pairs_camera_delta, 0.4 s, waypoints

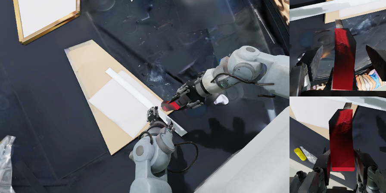R 102 33 986, -64 44 63, 68 70 21, 34. L 67 64 1000, 17 -30 94, -70 -70 -10, 66. Camera 1126, 0 -34 -94

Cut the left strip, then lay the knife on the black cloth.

R: rotation rx=+0.0 ry=-0.1 rz=+0.0 grip=-20 | L: position x=+1 y=-5 z=-2 rotation rx=+0.7 ry=+0.2 rz=+0.0
